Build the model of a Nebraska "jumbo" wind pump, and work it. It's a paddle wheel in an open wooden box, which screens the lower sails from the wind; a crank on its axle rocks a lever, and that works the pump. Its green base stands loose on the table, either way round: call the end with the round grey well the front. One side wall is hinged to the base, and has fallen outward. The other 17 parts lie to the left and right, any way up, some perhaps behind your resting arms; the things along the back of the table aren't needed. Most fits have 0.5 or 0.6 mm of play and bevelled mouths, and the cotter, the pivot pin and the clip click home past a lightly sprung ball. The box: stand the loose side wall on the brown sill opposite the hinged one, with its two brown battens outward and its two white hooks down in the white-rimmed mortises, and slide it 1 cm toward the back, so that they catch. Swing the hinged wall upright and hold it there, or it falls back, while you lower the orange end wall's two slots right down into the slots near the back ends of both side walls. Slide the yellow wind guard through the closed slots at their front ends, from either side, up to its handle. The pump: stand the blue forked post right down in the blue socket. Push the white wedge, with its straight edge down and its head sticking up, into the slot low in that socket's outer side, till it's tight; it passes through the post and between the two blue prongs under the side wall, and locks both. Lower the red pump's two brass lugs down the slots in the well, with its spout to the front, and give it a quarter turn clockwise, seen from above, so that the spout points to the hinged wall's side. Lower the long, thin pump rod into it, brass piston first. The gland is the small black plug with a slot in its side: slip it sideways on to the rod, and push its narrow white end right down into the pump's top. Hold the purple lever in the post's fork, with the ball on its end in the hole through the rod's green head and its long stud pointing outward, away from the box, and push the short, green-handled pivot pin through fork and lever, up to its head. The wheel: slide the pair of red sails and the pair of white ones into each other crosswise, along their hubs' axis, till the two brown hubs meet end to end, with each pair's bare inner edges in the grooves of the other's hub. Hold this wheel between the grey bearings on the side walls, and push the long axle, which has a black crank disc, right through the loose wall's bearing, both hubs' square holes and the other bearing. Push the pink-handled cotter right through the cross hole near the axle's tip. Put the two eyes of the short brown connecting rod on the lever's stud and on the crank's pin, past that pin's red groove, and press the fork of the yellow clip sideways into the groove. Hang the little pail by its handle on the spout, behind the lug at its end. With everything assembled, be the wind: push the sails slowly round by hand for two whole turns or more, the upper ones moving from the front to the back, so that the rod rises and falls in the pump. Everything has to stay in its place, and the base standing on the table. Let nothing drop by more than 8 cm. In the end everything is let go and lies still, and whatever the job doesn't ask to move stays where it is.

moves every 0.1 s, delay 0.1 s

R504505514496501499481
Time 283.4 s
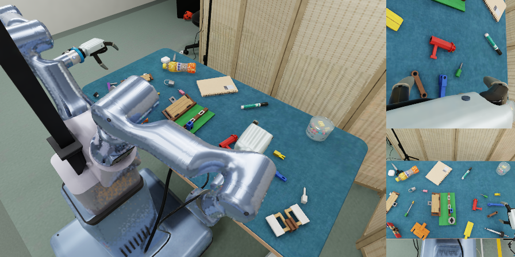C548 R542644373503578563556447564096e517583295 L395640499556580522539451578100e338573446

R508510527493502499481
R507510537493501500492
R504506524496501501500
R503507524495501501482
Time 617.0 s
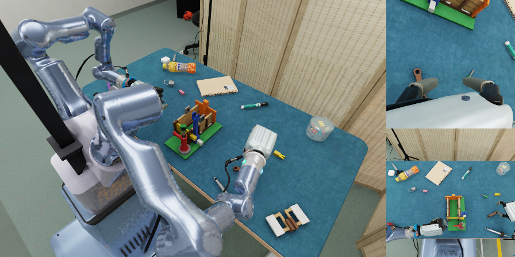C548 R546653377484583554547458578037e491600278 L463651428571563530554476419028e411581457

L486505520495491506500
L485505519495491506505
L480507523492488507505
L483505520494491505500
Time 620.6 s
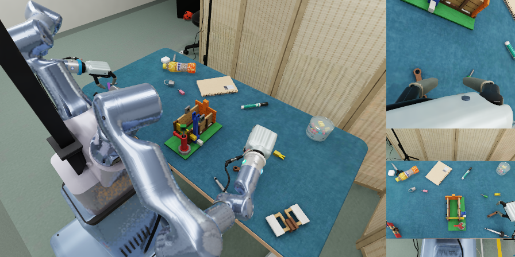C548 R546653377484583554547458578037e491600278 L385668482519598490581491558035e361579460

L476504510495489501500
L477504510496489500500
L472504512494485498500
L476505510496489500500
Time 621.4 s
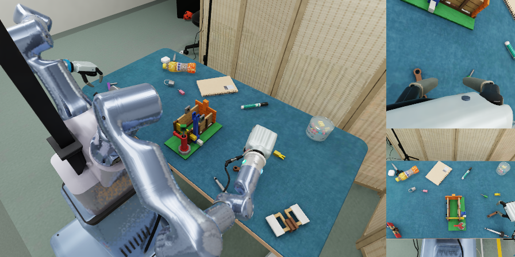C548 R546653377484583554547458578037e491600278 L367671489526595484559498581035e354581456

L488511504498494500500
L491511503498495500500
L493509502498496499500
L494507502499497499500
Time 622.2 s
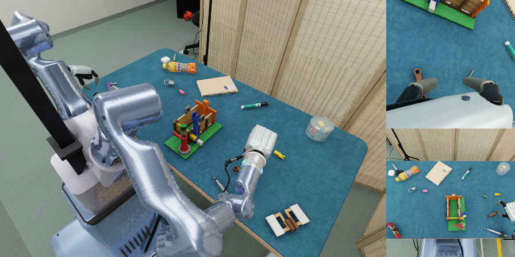C548 R546653377484583554547458578037e491600278 L361677491530594483548500587035e351585454

L497504501
L499502500
hold
hold
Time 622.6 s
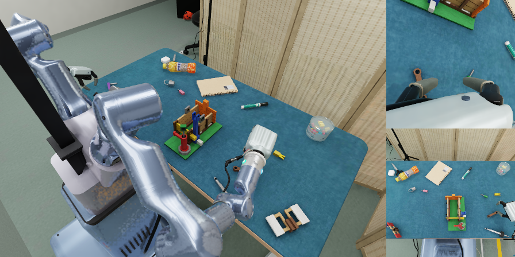C548 R546653377484583554547458578037e491600278 L360678491530594483548501588035e350587453

L501511499
L502519499
L502522497
L501515498
L501512499
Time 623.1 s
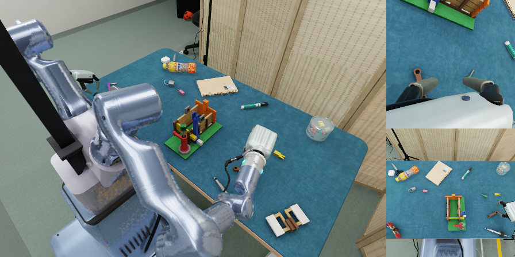C548 R546653377484583554547458578037e491600278 L361685491530594483548500588035e350592451

L502510499
L502509499
L502508499
L501508499
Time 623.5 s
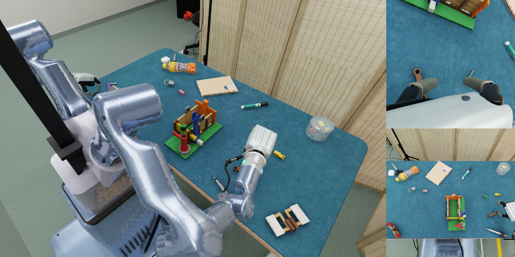C548 R546653377484583554547458578037e491600278 L361688491530594483548500588035e350595449

L501508498
L501508499
L501505500
L501502500
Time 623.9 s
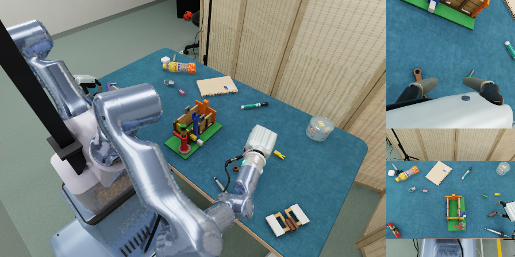C548 R546653377484583554547458578037e491600278 L362691490530594483548500588035e350597448

hold
hold
L500500500500501501463
L500500500500501501463
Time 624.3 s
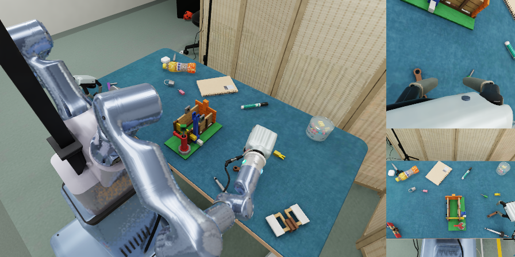C548 R546653377484583554547458578037e491600278 L362691490530594483548501588024e350597448

L500500500500500500481
L500500500500500500481
L500500500500500500481
L500485500
L500470500
L501475503
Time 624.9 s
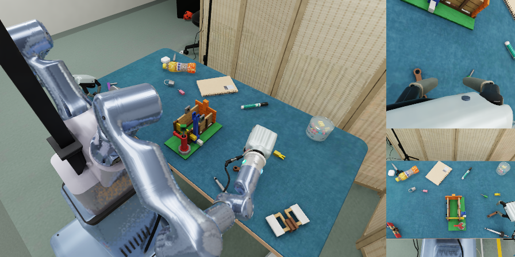C548 R546653377484583554547458578037e491600278 L362686490529594483547501588024e350594450

L501490503
hold
hold
hold
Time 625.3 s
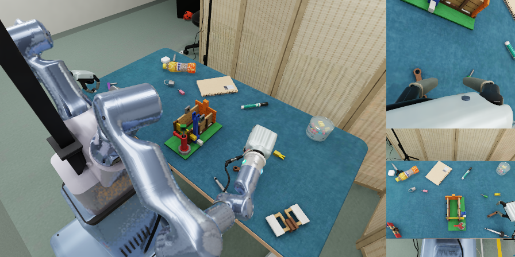C548 R546653377484583554547458578037e491600278 L362683491530594484547500588024e351590452

L502493513505498499490
L505487526510495499490
L507483533512493498490
L508478537514491497490
L507473543516490497490
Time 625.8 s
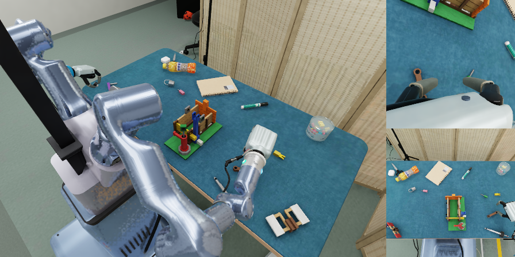C548 R546653377484583554547458578037e491600278 L364676504532595504538483591024e352589453

L507469544516488496490
L506468542515487496490
L504467538514485496490
L503467536513484496490
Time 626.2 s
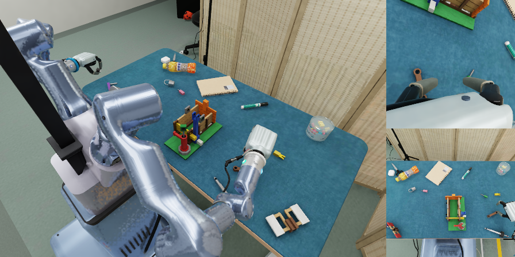C548 R546653377484583554547458578037e491600278 L366665519532591527522465591024e354587455

L504468532511483494490
L504469529509483494490
L505472524506482493490
L507474521504482492490
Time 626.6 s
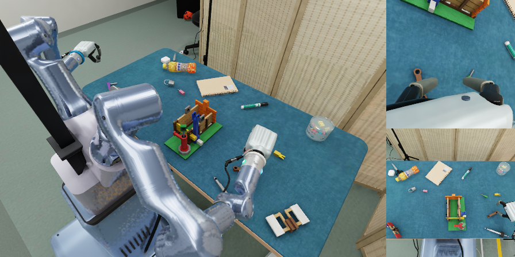C548 R546653377484583554547458578037e491600278 L367652531528583547494452588024e360582459

L514479514500482491490
L519483509497483491490
L529489502493486490490
L535493497490488489490
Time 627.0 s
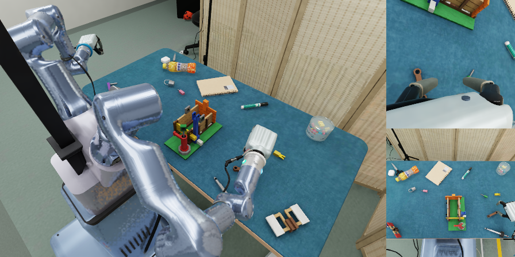C548 R546653377484583554547458578037e491600278 L375647534527584548468461586024e366575462

L526496497493493492490
L526497494494497494490
L527500489491497494490
L538499489490498492490
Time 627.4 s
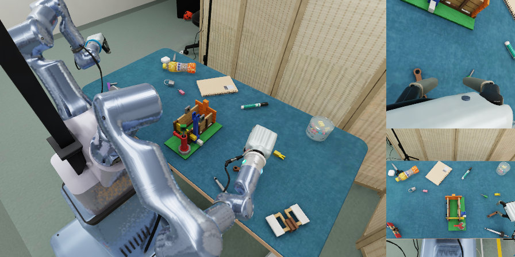C548 R546653377484583554547458578037e491600278 L385647531531586541461472588024e370569463

L524498494494499495490
L523498492495500496490
L526499488493500496490
L537498486491502494490
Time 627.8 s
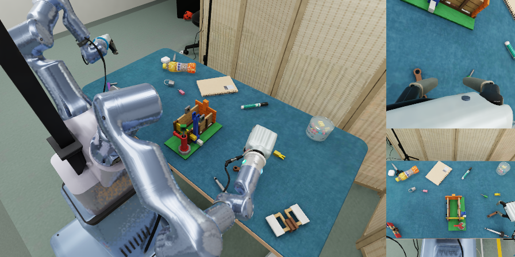C548 R546653377484583554547458578037e491600278 L395647527536587533459483590024e374564464

L525497490494501495490
L523496490495502496490
L527496486493503496490
L535495484492504495490
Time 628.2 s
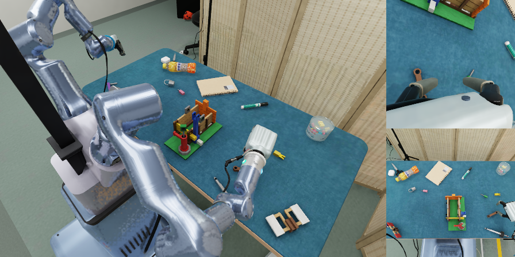C548 R546653377484583554547458578037e491600278 L408645521543588521462496592024e377558463

L524496489495502496490
L523495488495503496490
L527495484494504497490
L534492483493505496490
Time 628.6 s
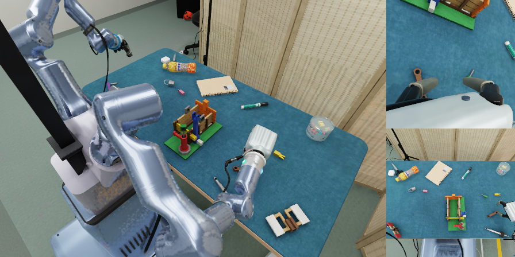C548 R546653377484583554547458578037e491600278 L417644517547587513466504594024e378555463

L524494488495504497490
L522493488496504497490
L525492483495505497490
L532490480494507495490
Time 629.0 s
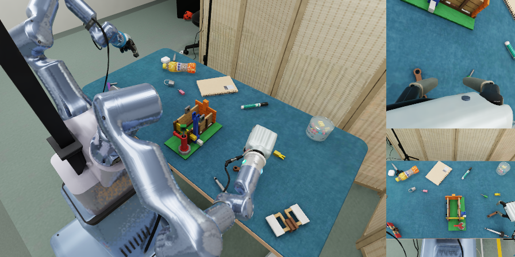C548 R546653377484583554547458578037e491600278 L427641511551586503473512595024e380551462

L522492486496504497490
L520492486496504498490
L524490482495506497490
L530487479495508496490
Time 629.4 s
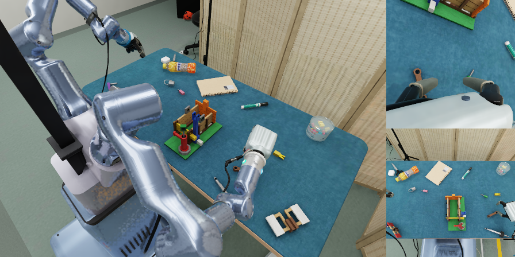C548 R546653377484583554547458578037e491600278 L437638504555584494481520596024e381547461

L520491485497505497490
L520490484497505497490
L522489480496506497490
L528485477495508497490
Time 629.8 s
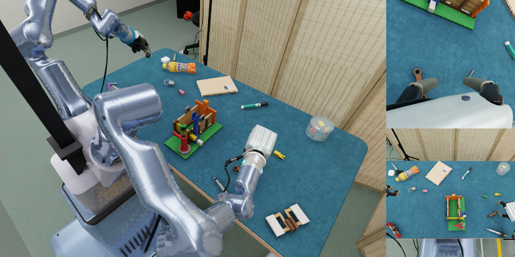C548 R546653377484583554547458578037e491600278 L446634497557581485490525596024e382543459

L519490484497506498490
L518488485497506497490e497497498
L520487480496507497490
L524485476496508496490
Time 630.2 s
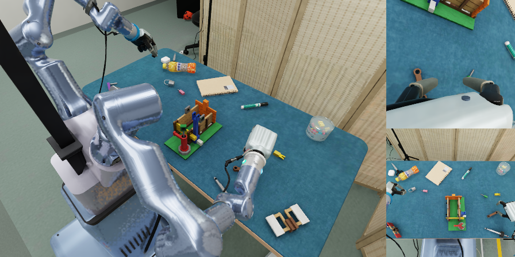C548 R546653377484583554547458578037e491600278 L454629489557578475501530595024e382540458

L516490483498505498490
L516488482498506498490
L518485478497508498490
L523482474496510496490
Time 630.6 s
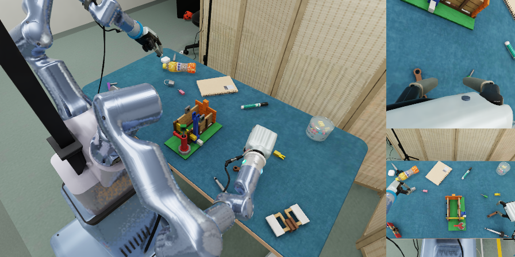C548 R546653377484583554547458578037e491600278 L462623480556575465514534593024e382537456

L516487483498506497490
L514487482498506498490
L515484477498508498490
L520480473497510496490
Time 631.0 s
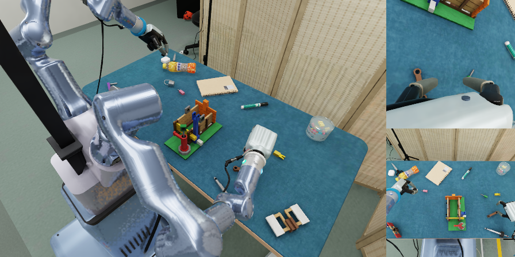C548 R546653377484583554547458578037e491600278 L468618471554572456525536590024e381534454

L513486481498507497490
L516481474498510497490
L520474462498515497490
L525466453498517494490
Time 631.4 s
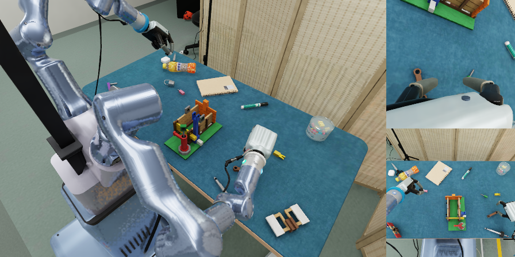C548 R546653377484583554547458578037e491600278 L474611461548570447539537584024e380531452

L521465454499517494490
L516466452499519495490
L513465451499519494490
L510465453500518494490
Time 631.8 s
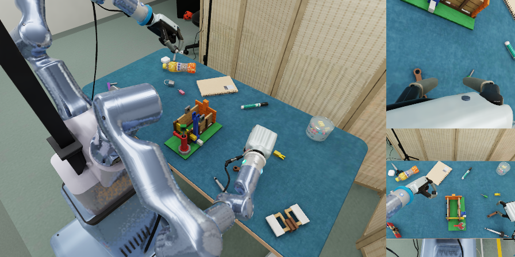C548 R546653377484583554547458578037e491600278 L481598441537566435562534570024e378527448

L506467454502518495490e492496495
L503468454502518494490e491498497
L499471457501518494490
L495474459502518495490
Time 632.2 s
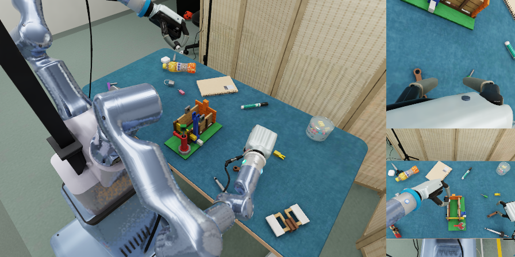C548 R546653377484583554547458578037e491600278 L482585422522567430582526551024e375525446

L494473460502517495490
L492476465503515495490
L492482472502512496490
L493487479502510497490
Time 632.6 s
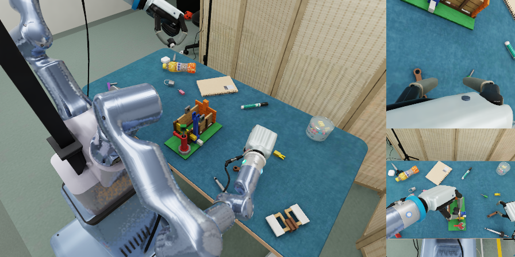C548 R546653377484583554547458578037e491600278 L479576408510570430593518532024e372525445

L496492487500506498490
L496494490500505498490
L494495490501505499490
L495494489501505499490
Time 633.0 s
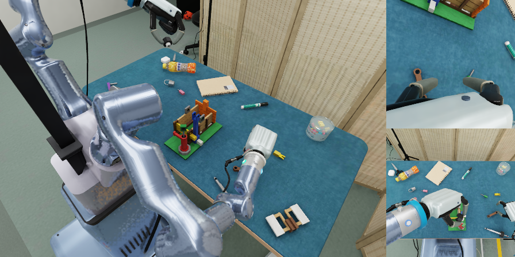C548 R546653377484583554547458578037e491600278 L477573403506572431596514523024e371525446

L496496492501504499490
L497496494500503499490
L497497494500503499490
L497497494500503499490
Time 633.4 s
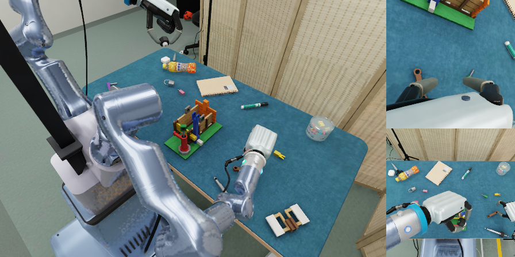C548 R546653377484583554547458578037e491600278 L475571399503573432598512517024e371526446

L496497494500503499490
L497497494
L498499497
Le502504504
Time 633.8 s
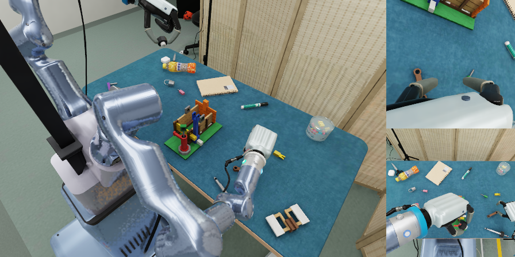C548 R546653377484583554547458578037e491600278 L474571398502573432598511515024e371527447

Le502504504
hold
hold
hold
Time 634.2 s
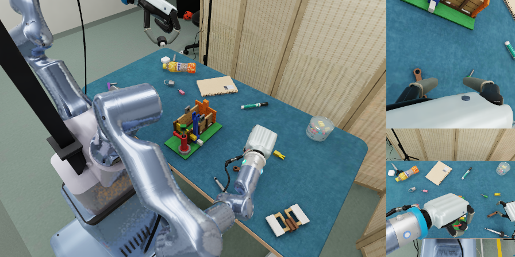C548 R546653377484583554547458578037e491600278 L474571398502573432598511515024e371528448

L502499501499500499490e501502502
L508495503498500497490e502503504
L515489506497499494490e503505505
L522483509496499490490e503506506
L525479511494499487490e503508507
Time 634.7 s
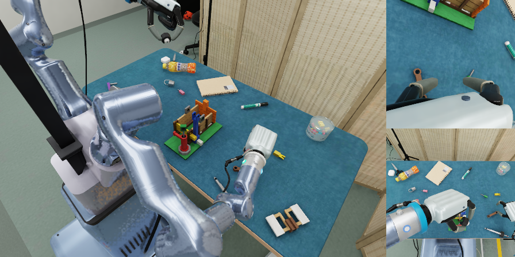C548 R546653377484583554547458578037e491600278 L479567400509570430599504516023e372529449

L526477514493499486490e503510508
L525477515494500484490e504512510
L523477514493502483490e504513510
L517480513494504484490e504514510
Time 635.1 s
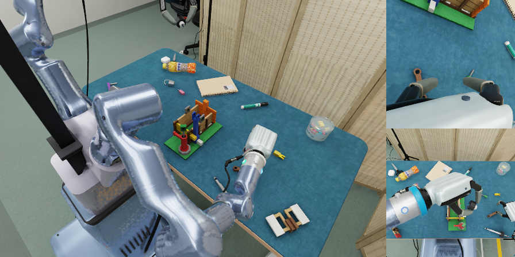C548 R546653377484583554547458578037e491600278 L490557406524559423597481515023e373534453

L511483510494505485490e504515510
L505487505494507485490e504516510
L498494501495509486490e504517510
L491499496495511488490e503518510
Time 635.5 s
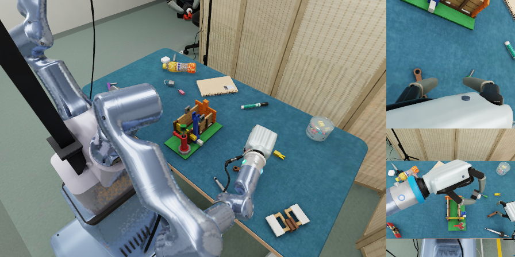C548 R546653377484583554547458578037e491600278 L491552407526547416592463507023e375540457

L485505492497513490490e503517509
L480509489497514492490e503516508
L476512487498514494490e502515507
L475514486497513496490e501514506
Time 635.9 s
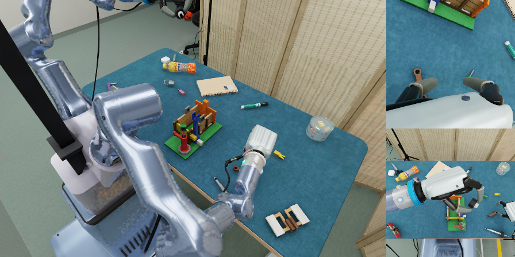C548 R546653377484583554547458578037e491600278 L484555403515542410589454493023e375545459

L475514487498512497490e501512505
L478512490498510498490e501510504
L483509492498508498490e501507503
L490506496498505499490e501505502
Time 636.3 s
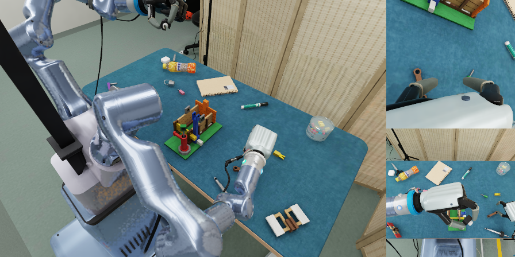C548 R546653377484583554547458578037e491600278 L474560398503539408585450481023e376549461

L496502498e500502501
hold
hold
hold
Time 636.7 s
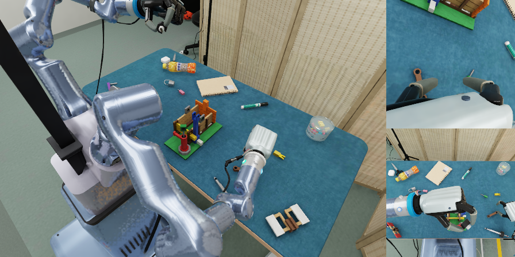C548 R546653377484583554547458578037e491600278 L474561398502538408584450481023e376551462

hold
L500508500
L500515500
L500517501
L500513501
L500510501
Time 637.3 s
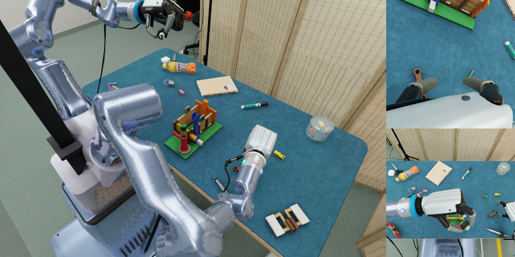C548 R546653377484583554547458578038e491600278 L474566398501538408584450480023e377554463

L500509501
L501508501
L501508501
L500508501
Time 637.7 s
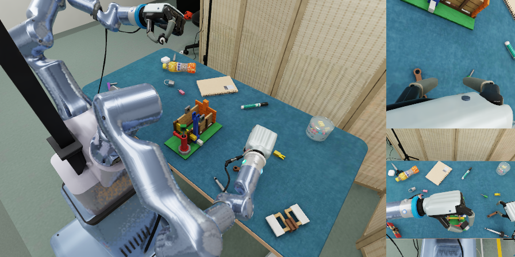C548 R546653377484583554547458578038e491600278 L474569398501538408584450480023e377556463

L500507501
L500504501
hold
hold
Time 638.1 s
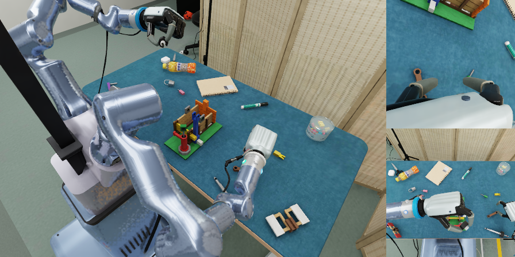C548 R546653377484583554547458578038e491600278 L474571398501538407586452481023e379555463

hold
L511503510501497508490
L521506519501495515490
L524515522503494515490
L519523519503494513490
L516525516502495512490
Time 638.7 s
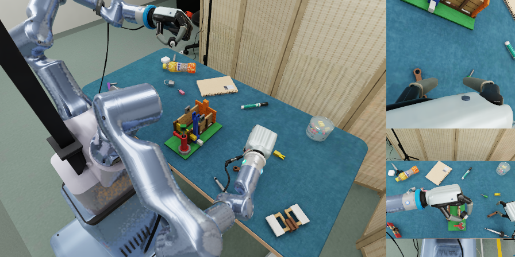C548 R546653377484583554547458578038e491600278 L481576406500539408594469487023e381551462

L514526516502495511490
L513528516502495511490
L513530517502495512490
L512530517502494511490
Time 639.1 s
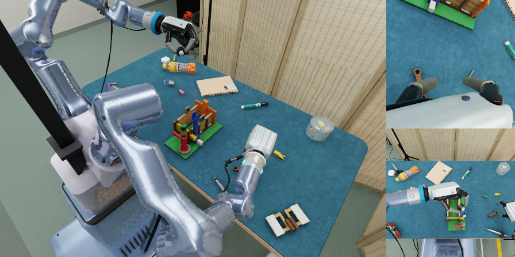C548 R546653377484583554547458578038e491600278 L487589414501541409599487495023e386549461

L510530516502494511490
L509531516501494511490
L506519510501496507490
L505520510501496507490
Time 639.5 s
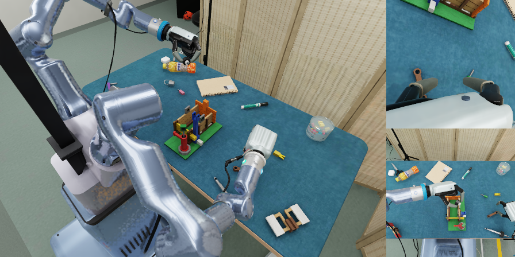C548 R546653377484583554547458578038e491600278 L490599419502542409600499502023e389548461

L505525513502495508490
L506533518502493510490
L504521511501496507490
L503521511502496507490
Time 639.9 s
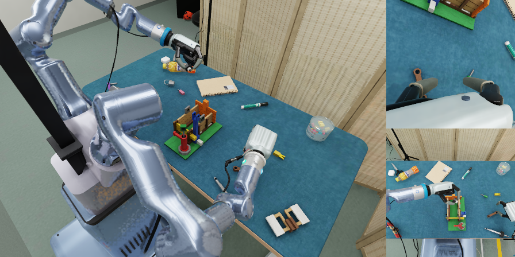C548 R546653377484583554547458578038e491600278 L492609425504544410599511510023e392549461

L503525514502494508490
L503532518502492510490
L502522511501495507490
L501521511502495506490
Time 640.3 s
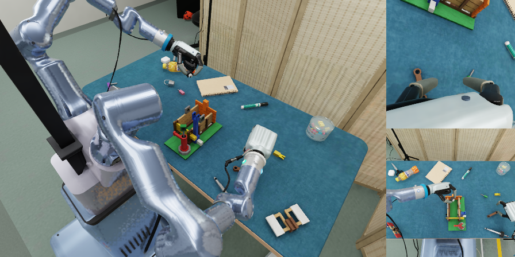C548 R546653377484583554547458578038e491600278 L492620431507547412596522519023e395550460

L500526514503494507490
L500532519503492509490
L501520512501494506490
L500520512502494505490
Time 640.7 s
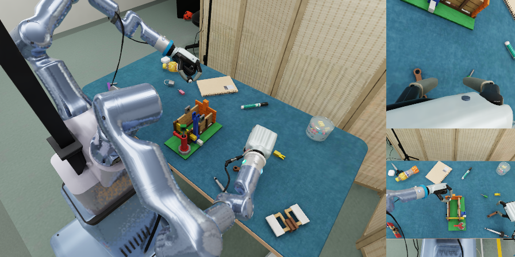C548 R546653377484583554547458578038e491600278 L492630437509550414591530528023e397551460

L498525515503493506490
L496531519503491508490
L497521513502494506490
L497521514502493505490
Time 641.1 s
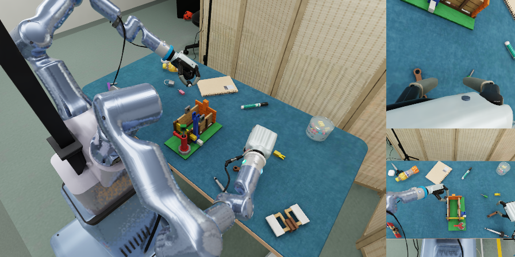C548 R546653377484583554547458578038e491600278 L490640443513555417585537538023e399554461

L497524517503492505490
L493530521504490506490
L495521514503493505490
L494520513503493504490
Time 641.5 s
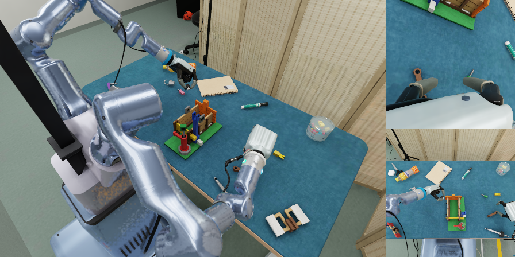C548 R546653377484583554547458578038e491600278 L489650451518561423577540549023e397561462

L493523517504491504490
L490529521505489505490
L492520513503493504490
L493519512504493503490
